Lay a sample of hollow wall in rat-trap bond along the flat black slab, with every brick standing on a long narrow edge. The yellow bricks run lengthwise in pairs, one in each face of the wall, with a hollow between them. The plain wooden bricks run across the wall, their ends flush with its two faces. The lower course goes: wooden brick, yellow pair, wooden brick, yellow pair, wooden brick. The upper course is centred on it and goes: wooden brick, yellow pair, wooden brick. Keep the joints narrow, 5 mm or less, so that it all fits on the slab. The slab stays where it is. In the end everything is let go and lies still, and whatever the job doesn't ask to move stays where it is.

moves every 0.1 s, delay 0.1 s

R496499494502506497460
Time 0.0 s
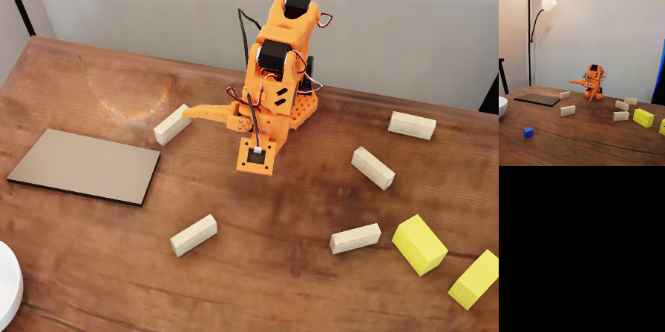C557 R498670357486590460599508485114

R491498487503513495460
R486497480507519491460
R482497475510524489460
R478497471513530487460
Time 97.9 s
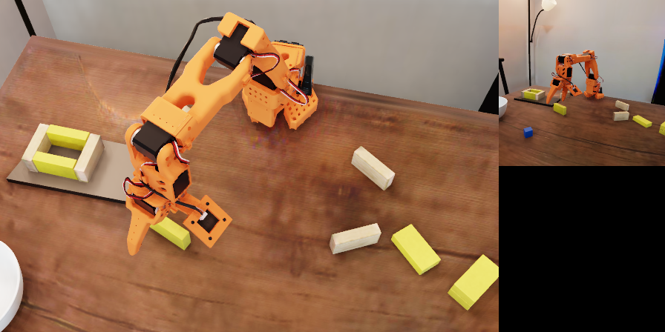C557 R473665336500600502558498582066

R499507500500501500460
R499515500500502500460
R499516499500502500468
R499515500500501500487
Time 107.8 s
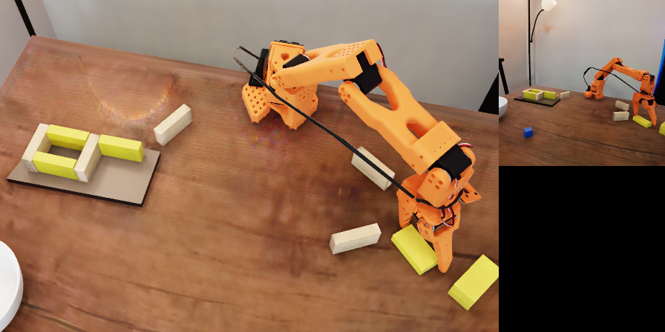C557 R551675335495600502449495586065

R500500500500500500460
R499501500500500500460
R499501500500500500460
R499500500501500500460
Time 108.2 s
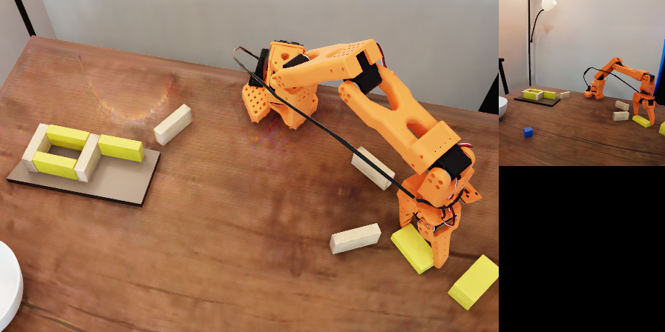C557 R551675334495600502449496586056

R499500501501500500460
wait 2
R500491500
R501482501499500499490
R494478493496509497490
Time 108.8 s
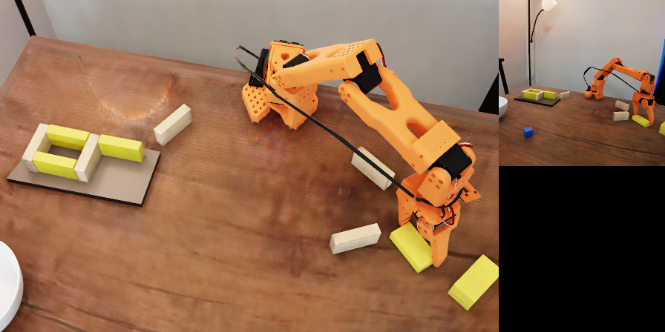C557 R551674335494600504449494586056

R487476485492517494490
R478482481489524492490
R471488479487529490490
R469490480485531489490
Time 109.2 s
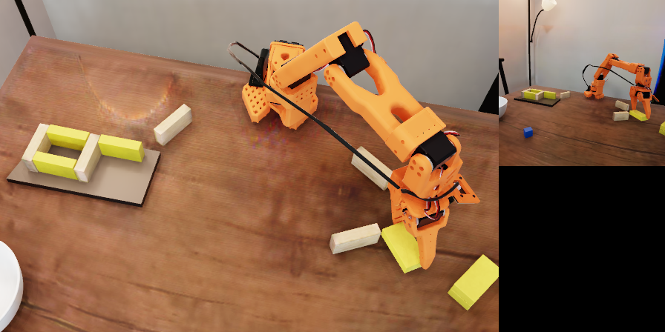C557 R545668331501600495469506595056

R468491481485531489490
R465492483485532489490
R465493485484532489490
R464494487484531489490
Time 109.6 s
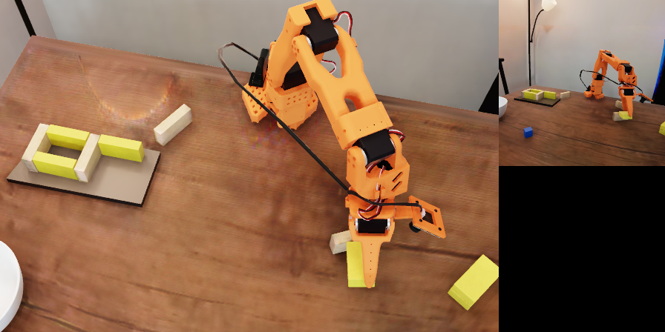C557 R532667324509596472515526595056

R463493489484530489490
R462493492483530489490
R462494493482530489490
R461494496482530489490
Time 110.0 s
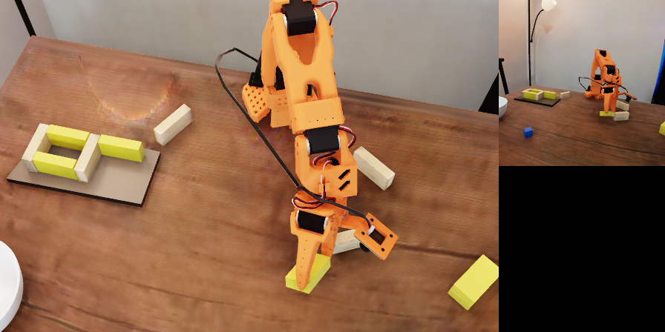C557 R518666320506586449557539572056

R461493498481529489490
R461493501480529490490
R461494503480528490490
R460496507480528490490
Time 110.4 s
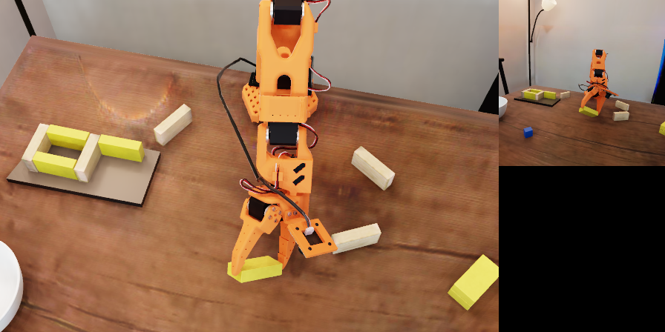C557 R502665319493570429586540531056

R461497509480528490490
R462498512479527491490
R462498514478526492490
R462499518478525492490
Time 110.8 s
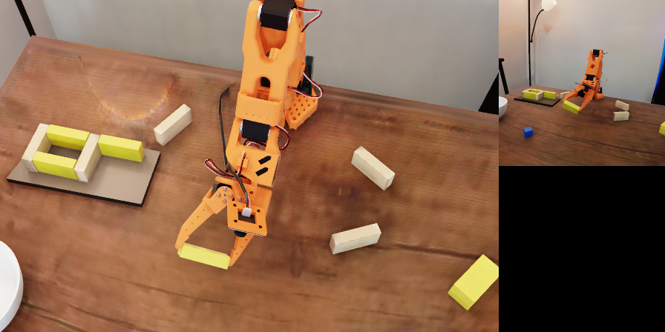C557 R486663322472547416594529484056

R463499519476525493490
R467499518478521495490
R470498517480518496490
R477506509485512498490
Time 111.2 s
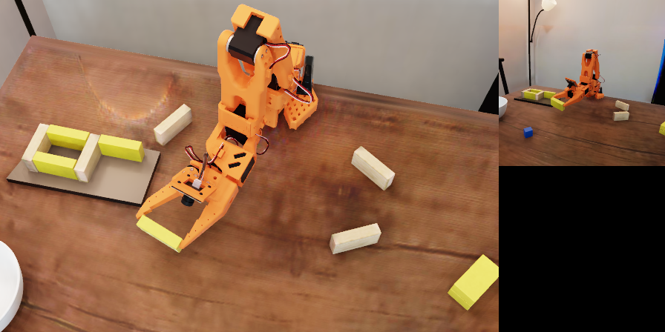C557 R473664329449526418586508449056

R481513500491507500490
R489509499495504499490
R493499500496503500490
R495496500497502501490
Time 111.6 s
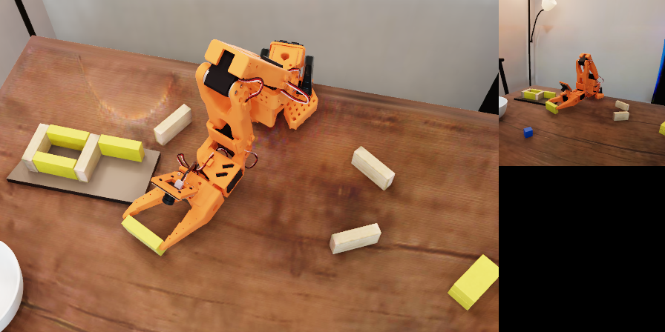C557 R468668330443519420581501442056

R496496500497502501490
R495496500497502501490
R495497500
R497498500
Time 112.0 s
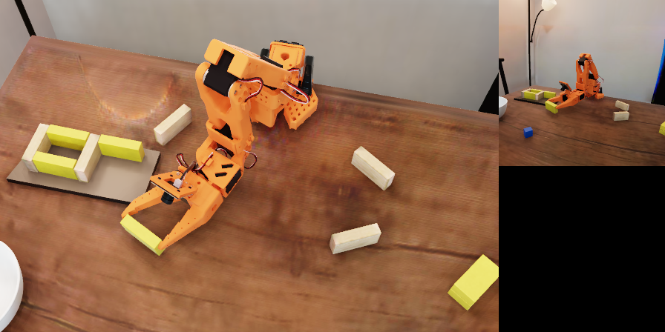C557 R467667330442518420581501441056

hold
hold
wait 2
R499502499
R498505498
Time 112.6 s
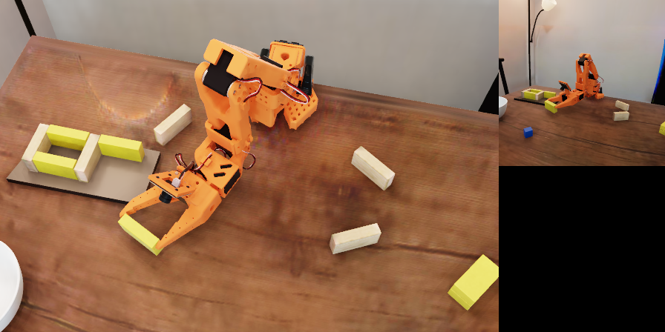C557 R467667330442517421581500441056

R498506497
R498505498
R499505499
R499503500
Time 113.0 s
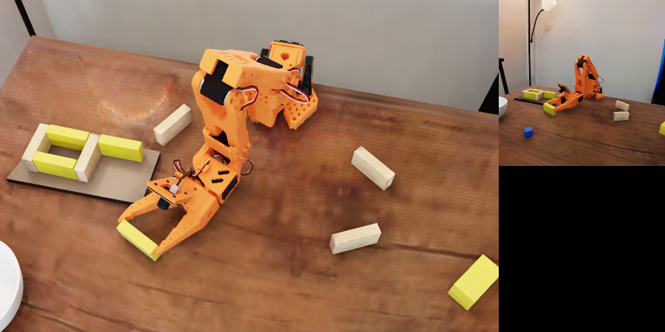C557 R466669329442517421581500441056

hold
hold
hold
hold
R500500500500500499514
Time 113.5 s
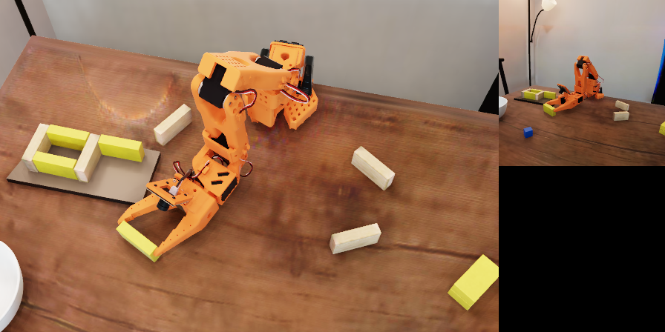C557 R466670329441517421580500441056

R500499500500500499509
R500500500500500500507
hold
hold
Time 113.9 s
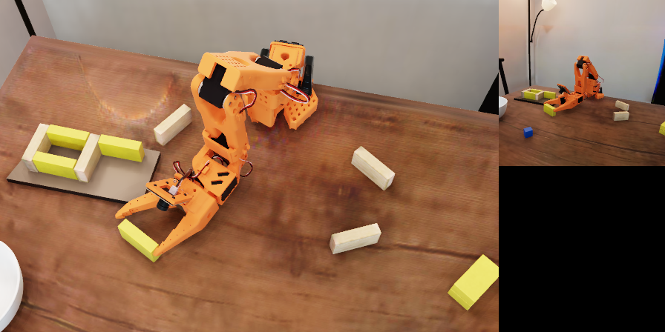C557 R466670329441517421580500440064

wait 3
R505496500500498500500
R510490499500497501500
R511486502504496501500
R510483506508497502500
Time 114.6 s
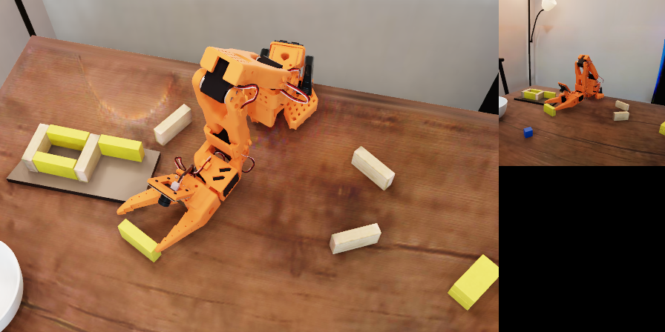C557 R466668330441517421580500440064

R505488506516497503500
R499493505521497505500
R496493502525495506500
R497494499529492506500
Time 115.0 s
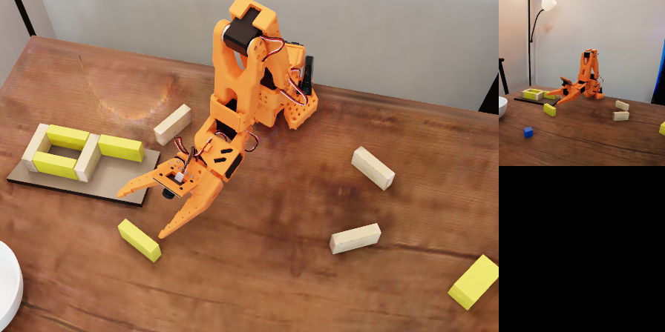C557 R468664333444535425583519447064

R495493498528490506500
R493493498527489506500
R494497499528487503500
R495499499529485501500
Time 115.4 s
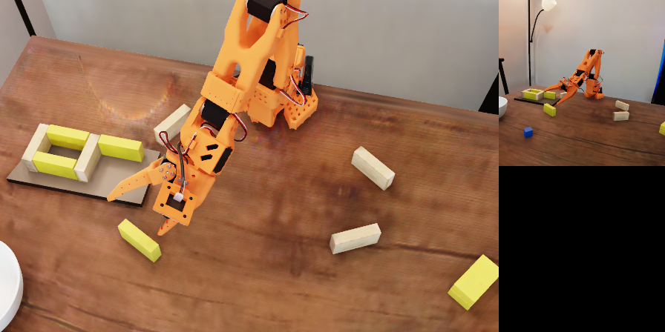C557 R467664333452563439587543476064

R495498498527483500500
R495499498526482499500
R496502499526480497500
R496502499525479495500
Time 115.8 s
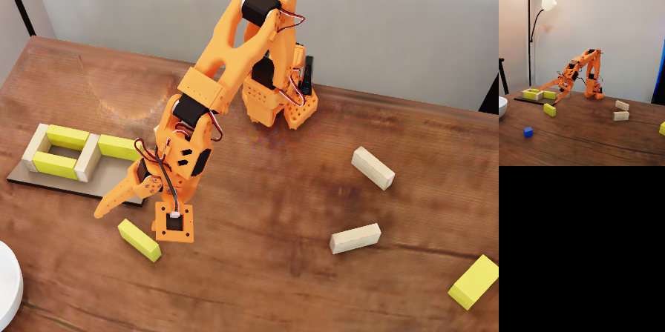C557 R465663332465584458587546518064

R496502499523478494500
R497504499522477492500
R498505499520478491500
R498505499517479490500
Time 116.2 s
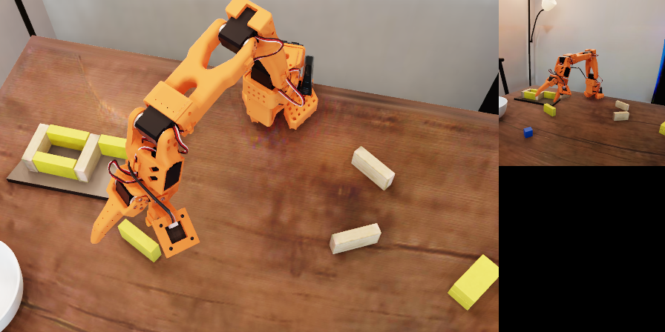C557 R464664332483597481577525559064

R498504500513483491500
R498503500509488493500
R499502500504494497500
R499502500
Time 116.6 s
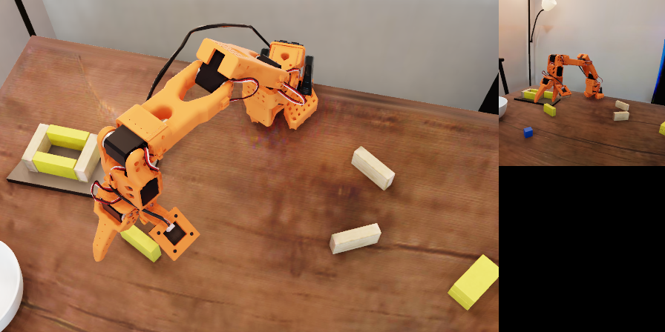C557 R463665332495600496563506577064

hold
hold
hold
R499507500501499499460
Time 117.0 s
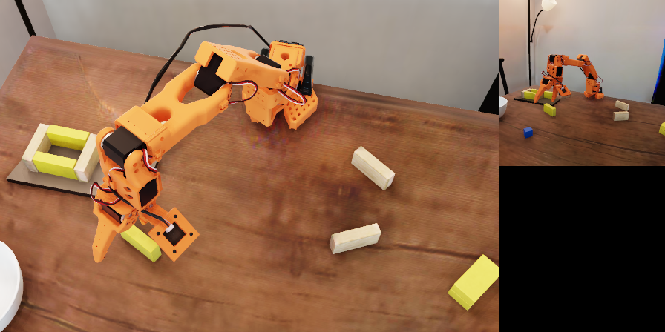C557 R463665332495600497563506577064

R498513499501500499460
R499517499502500499470
R500516500501500499489
R500510501
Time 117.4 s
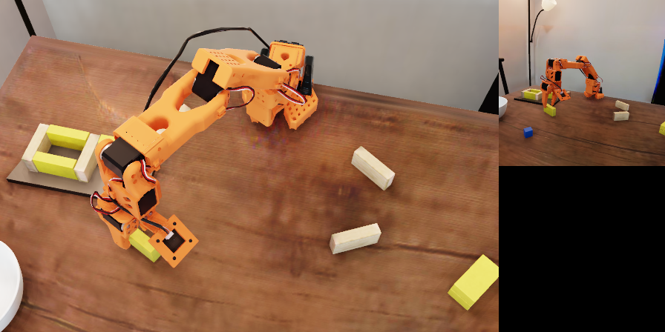C557 R463669331497600498563504578024

R501505501
hold
hold
R500501500500500500478
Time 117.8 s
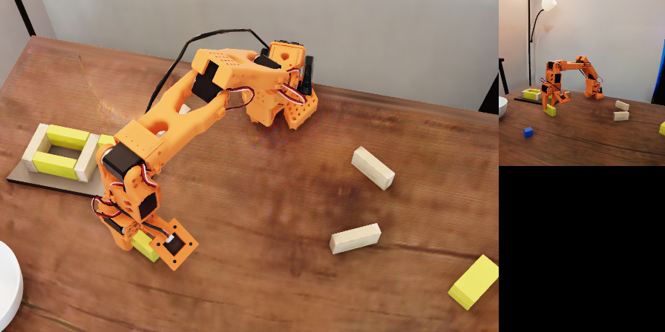C557 R463671332497600498563503578022

R500501500500500500478
R500501500500500500487
R500501500500500500487
R501501500501500499487
hold
R500502501
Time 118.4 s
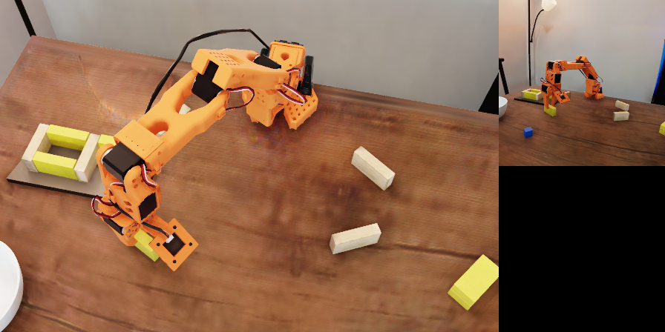C557 R463671331497600498563504578014

R501491500499500501490
R501480501498500501490
R496478509499494501490
R489480517499488501490
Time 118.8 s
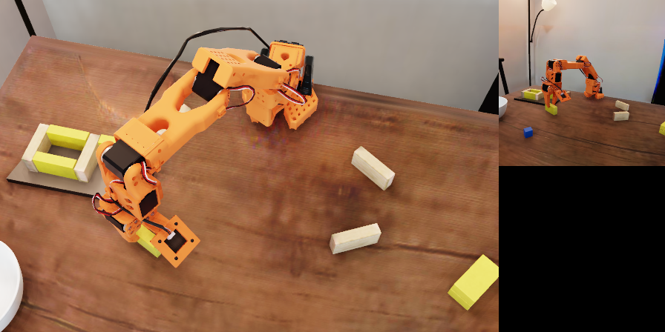C557 R463669333498600500561502579014

R486484528501483500490
R485486535501479500490
R487489534501481500490
R491492530501484499490
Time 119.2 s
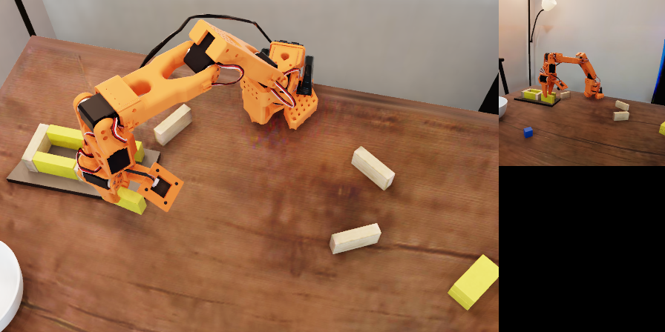C557 R457664345499600500538500593014

R492502521500488499490
R491510514500493500490
R495506506500496501490
R497500501
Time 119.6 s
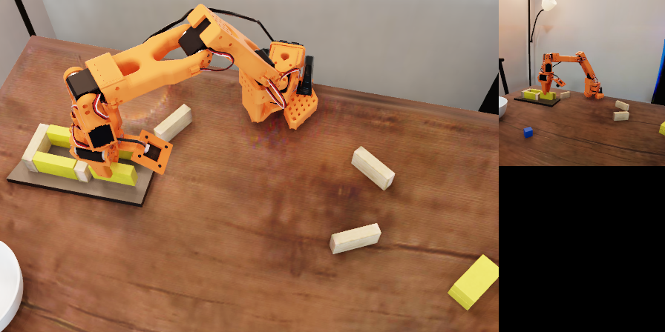C557 R453665353501600502523498597014

R499498499
R499497499
R498496499
R498497499
R499498499
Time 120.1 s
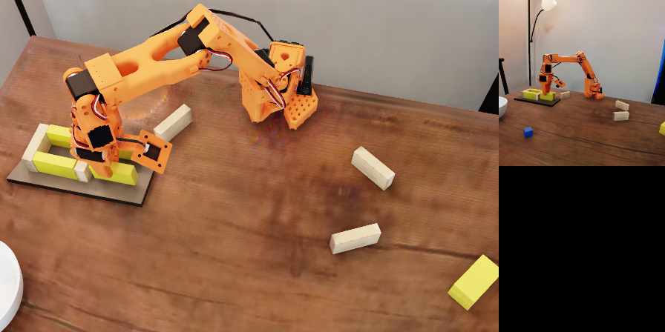C557 R453666353501600502523498597014

hold
R497501500499499502490
R495503500498499504490
R496502500498500504490
R499504501
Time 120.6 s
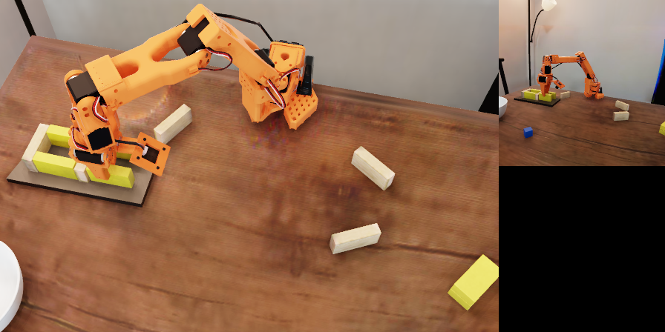C557 R452667353499600500521500598014

R498504501
R499504502500500500490
R499502501
hold
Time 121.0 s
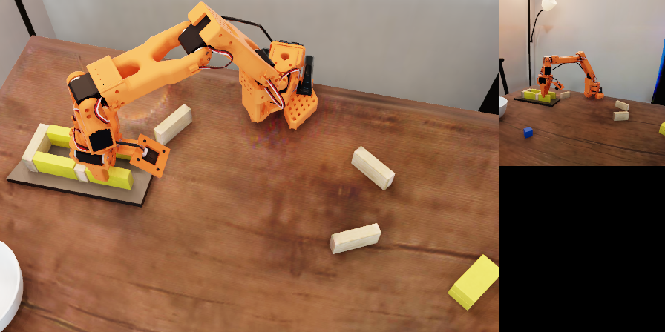C557 R452668353497600500521501598014

hold
hold
R500501501500500500514
R500501501500500499509
R500500501500501499506
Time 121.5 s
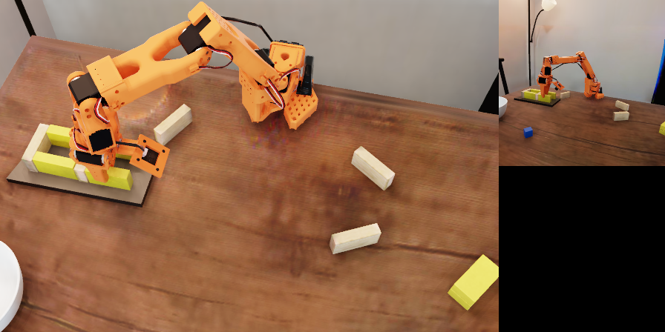C557 R452668353497600500521501598019

hold
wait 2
R500493501500500500500
R501486501499499501500
R509483494500494501500
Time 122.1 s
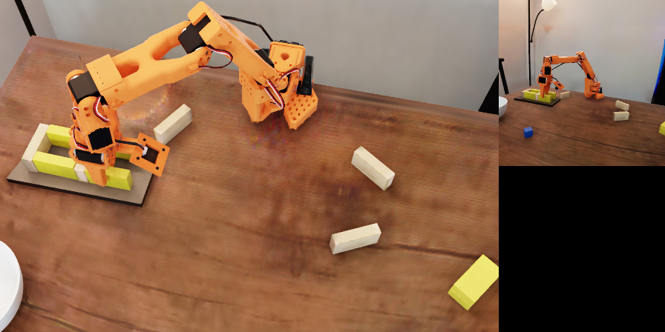C557 R452668354498600500521501598022

R517482488500490500500
R529489482500483501500
R541497477500476500500
R548499478500471501500
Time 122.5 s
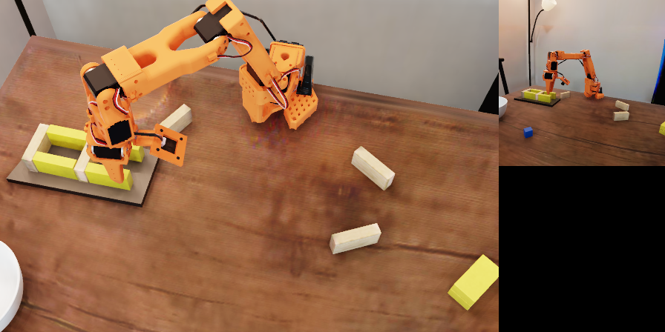C557 R460662350498600500506500600022

R553499478500467501500
R552500480501466500500
R548500481500466500500
R546500483500466501500
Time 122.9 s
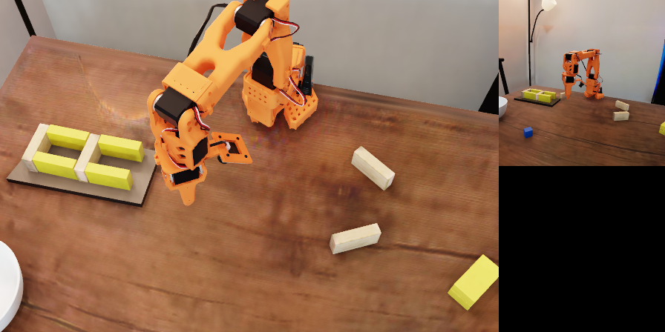C557 R481663343498600500461499592022

R546500485500466500500
R545500488500466500500
R546500491500466500500
R546501497500466500500
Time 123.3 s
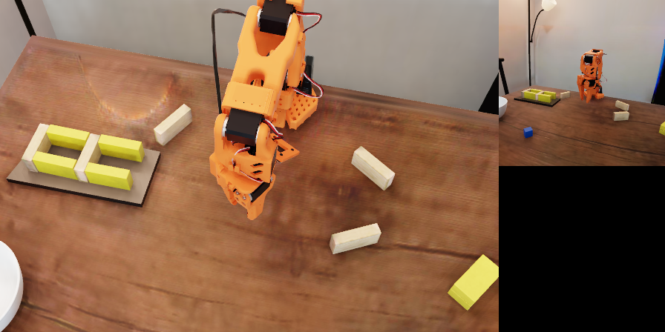C557 R500663338498600500422499563022

R546500501499466500500
R545500506499466500500
R544500509500466500500
R542500515500466500500
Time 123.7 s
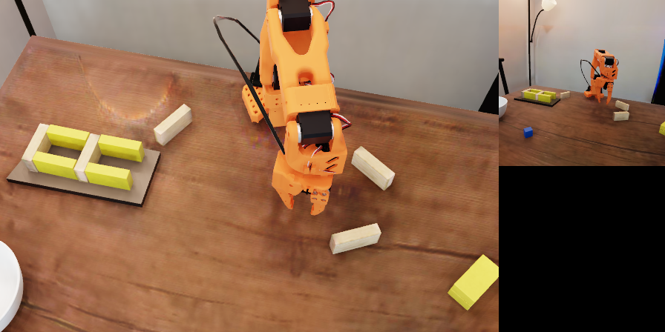C557 R518663339498600500402498519022

R540501520500466500500
R536501524500466500500
R534501527500466500500
R528502530500469500500
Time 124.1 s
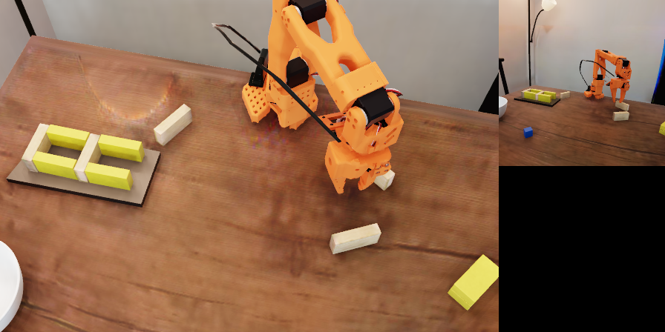C557 R533664348497600500405497470022

R522503530500471500500
R515502524500477500500
R510501519500483500500
R505500510499490499500
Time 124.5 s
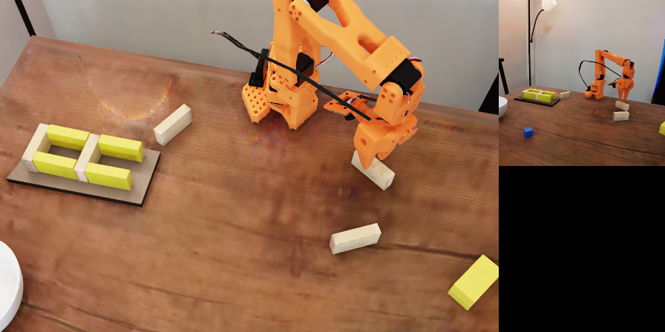C557 R541665359496600500421497439022

R503499504499496499500
R502499501
R502499502
R502499502
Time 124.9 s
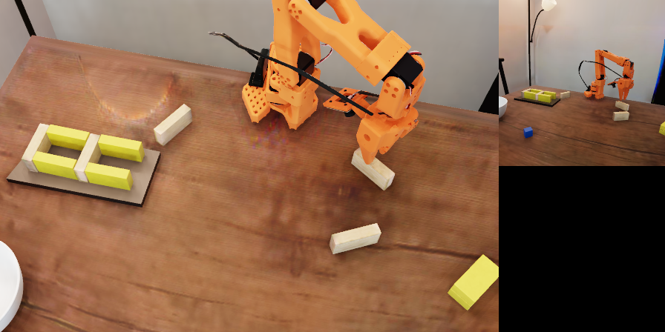C557 R541665360497600500424497435022

R502499501
hold
hold
R501507502500498500500
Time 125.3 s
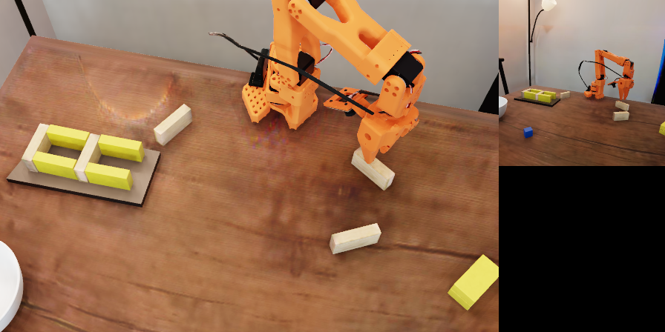C557 R541665360497600500425497434022

R501515502501497501500
R499516502501499502500
R499515502501501502500
R499509502
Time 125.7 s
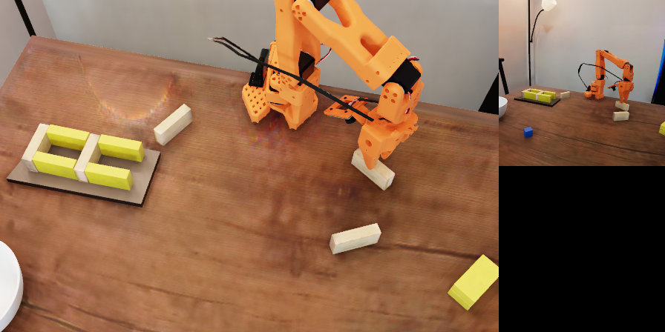C557 R543669360499600498426498433022

R498504502
R499502501
hold
hold
R499502501
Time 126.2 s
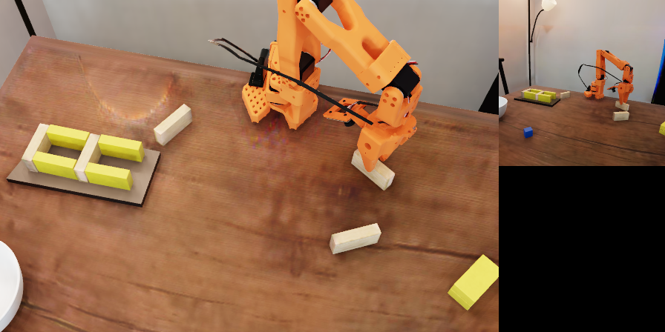C557 R542671361498600498426497432022

hold
hold
hold
hold
R500500500500500500478
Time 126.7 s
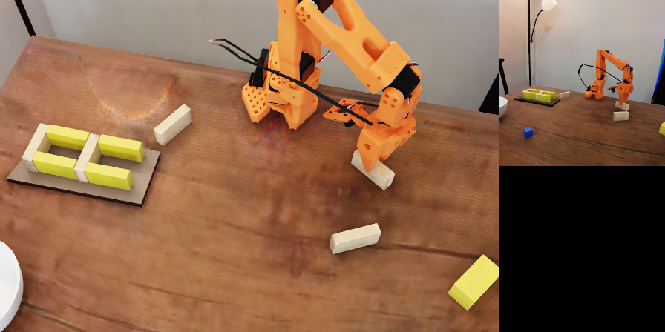C557 R542671361497600499426497432022

R500500500500500500478
R500500500500500500487
R500500499500500500487
R500500500500500500487
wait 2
R499490498
R498481497499501499490
